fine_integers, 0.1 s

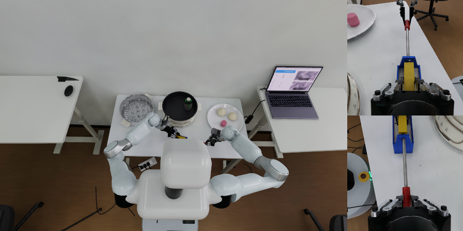R 422 -259 86, 10 36 -93, 96 -28 -1, 17. L 473 -56 82, -17 -67 -72, -97 25 -1, 22. Camera -128 10 1465, 50 -1 -86, 0 -100 1
42235,-25928,8644,-23003,-17160,-4419,1673,47304,-5595,8184,15097,-19535,6161,2197

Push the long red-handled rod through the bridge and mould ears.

42336,-25478,8629,-22955,-17242,-4456,0,47304,-5594,8184,15098,-19533,6162,0
